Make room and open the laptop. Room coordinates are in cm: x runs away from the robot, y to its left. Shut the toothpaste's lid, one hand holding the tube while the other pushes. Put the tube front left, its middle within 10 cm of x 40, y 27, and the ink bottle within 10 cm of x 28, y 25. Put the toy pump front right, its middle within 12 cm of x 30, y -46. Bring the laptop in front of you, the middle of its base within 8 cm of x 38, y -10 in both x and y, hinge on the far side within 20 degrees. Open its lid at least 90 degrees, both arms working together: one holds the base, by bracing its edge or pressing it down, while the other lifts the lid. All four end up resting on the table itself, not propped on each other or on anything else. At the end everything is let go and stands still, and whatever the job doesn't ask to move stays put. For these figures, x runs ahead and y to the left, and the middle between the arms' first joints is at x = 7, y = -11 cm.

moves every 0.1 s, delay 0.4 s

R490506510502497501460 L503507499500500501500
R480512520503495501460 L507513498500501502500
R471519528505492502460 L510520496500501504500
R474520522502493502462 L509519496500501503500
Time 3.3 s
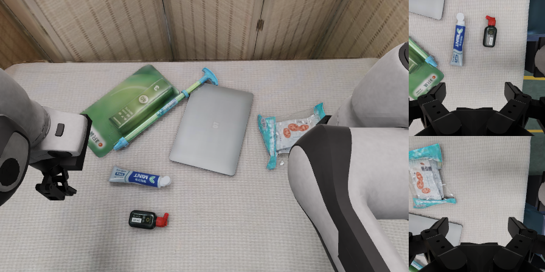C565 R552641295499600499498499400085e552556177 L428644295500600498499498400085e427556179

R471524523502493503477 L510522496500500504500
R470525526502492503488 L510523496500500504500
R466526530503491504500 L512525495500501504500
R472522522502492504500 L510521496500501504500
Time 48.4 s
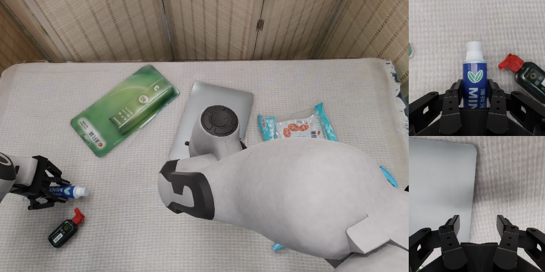C565 R489700315484599506484503401054e536556243 L392704298536593498498498400035e413554241

R521495500499507486500 L481511506
R519496499499506489500 L481510506502500502490
R516496499499505492500 L480509506502500502490
R514497498499503494500 L481508506502500502490
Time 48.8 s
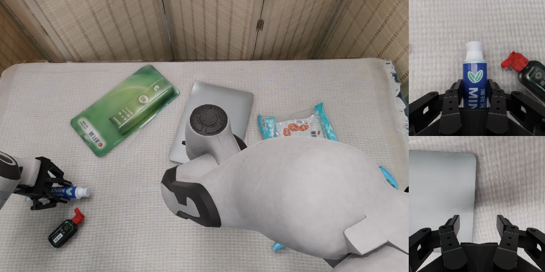C565 R491700316494600506479504402054e535556243 L392708298536593498499498400035e412556244

R514497498499503494500 L481508506502499503523
R514498497500503495500 L481508505502499502523
R513498497500503495500 L481508505502499502523
R513498497500503495500 L481508505502499502516
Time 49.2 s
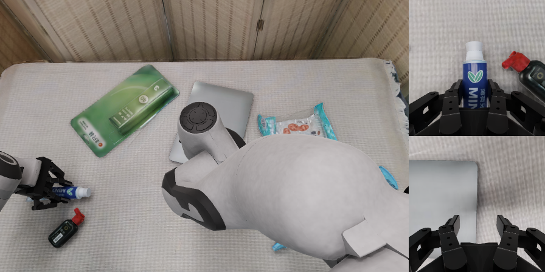C565 R493699316500600505476505403054e535556242 L392708299536593498499498400035e412556245

R513498497500502495500 L481508504502500502505
R513498497500502495500 L482508504502500502500
R513498497499502495500 L484508503
R513498497499503496500 L487507503
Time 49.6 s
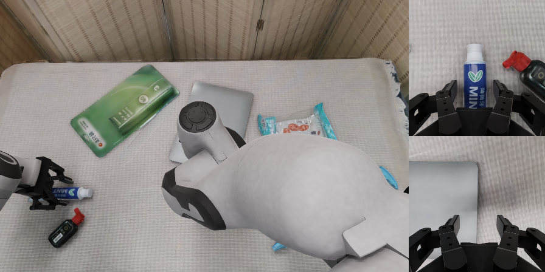C565 R493699316501600505476505403054e535556242 L392708299536593498499498400055e412556245

R513498497499503496500 L488507503
R513498497499503496500 L488506503
R513498497499503496500 L488506502
R513498497499503496500 L488506502
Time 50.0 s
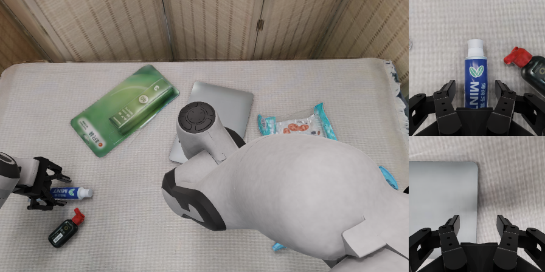C565 R493699316501600505476506403054e534556242 L390709299536593499499499400058e411556245

R512497498500502496500 L488506502
R508497499500501497500 L488506502
R504496499 L488506502
R502496498 L490506502
R502496498 L493505501
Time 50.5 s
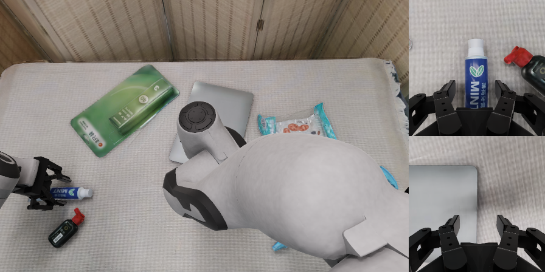C565 R494700316502600505475505403054e535556242 L390709299536593499499499400058e411556245

R502496498 L496503501
R502496498 L498501501
R502496498
R502496499
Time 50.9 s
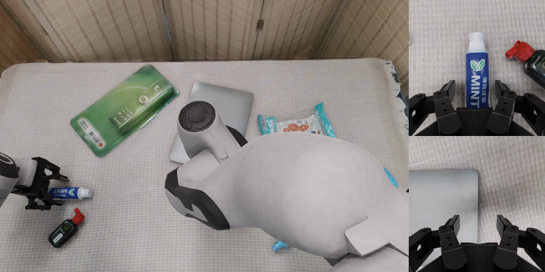C565 R496700316504600504474505403054e535556242 L388710300535594499499500400058e410557246

R501496499
R501497499
R501498498
R501499498
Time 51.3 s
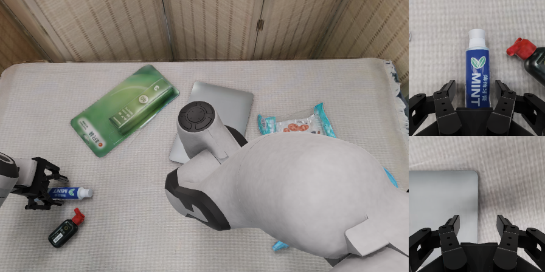C565 R496700316505600504474505403054e535556242 L387711300535594499499500400058e410558247

R501499498
R501499498
R501499498
R501500498
